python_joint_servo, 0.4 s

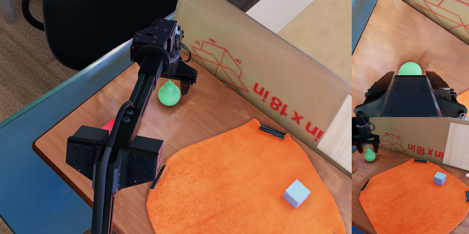R joints 32 35 -21 -1 70 1, 376 232 46, 8 4 -100, 52 -85 1, 47. Camera -2 -151 818, 37 36 -85, 70 -72 0
arm.servo_j([0.559, 0.615, -0.366, -0.009, 1.215, 0.011])
arm.gripper.move(0.047)

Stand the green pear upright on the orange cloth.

arm.servo_j([0.559, 0.615, -0.363, -0.009, 1.215, 0.011])
arm.gripper.move(0.024)
